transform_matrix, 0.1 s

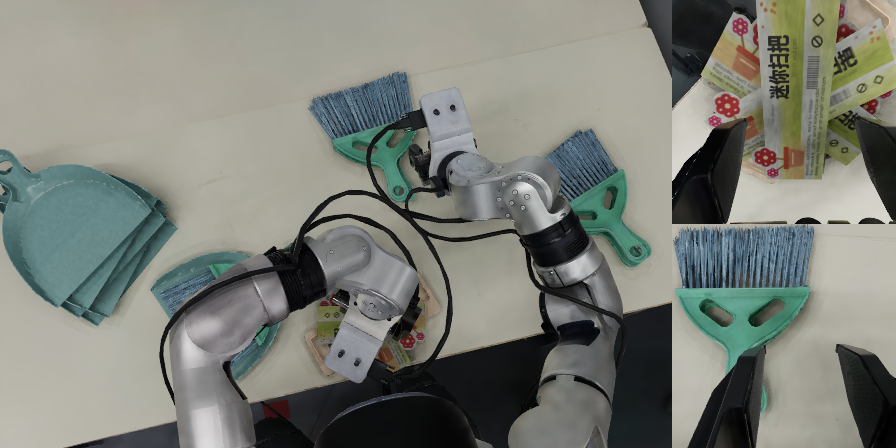R 396 -161 81, 64 5 -77, 7 -100 0, 41. L 197 -35 61, -6 7 -100, 66 75 1, 62. Camera 88 38 937, 26 -6 -96, -23 -97 0
right matrix: 0.766 0.072 0.639 0.396 0.055 -0.997 0.047 -0.161 0.640 -0.001 -0.768 0.081; gripper: 0.041
left matrix: -0.746 0.663 -0.063 0.197 0.659 0.749 0.068 -0.035 0.093 0.010 -0.996 0.061; gripper: 0.062

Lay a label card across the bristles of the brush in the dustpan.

right matrix: 0.766 0.072 0.639 0.396 0.054 -0.997 0.046 -0.161 0.640 -0.001 -0.768 0.081; gripper: 0.042
left matrix: -0.740 0.669 -0.070 0.198 0.666 0.743 0.071 -0.038 0.099 0.006 -0.995 0.044; gripper: 0.063
